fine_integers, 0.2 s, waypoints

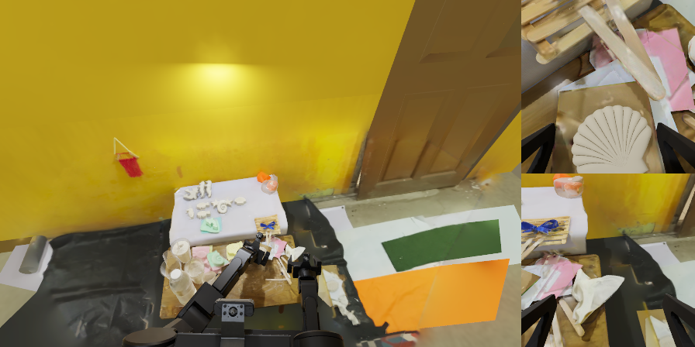R 448 -242 115, 93 -1 -36, 0 -100 1, 99. L 522 -46 27, 53 -36 -77, -51 -86 5, 92. Camera -98 -68 1204, 71 2 -71, 1 -100 -1
44798,-24240,11470,25771,64,17726,9900,52242,-4600,2719,26697,-7056,9500,9205

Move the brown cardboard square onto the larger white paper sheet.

44798,-24240,11470,25771,64,17726,9894,52651,-4386,1760,26905,-7089,9405,10000
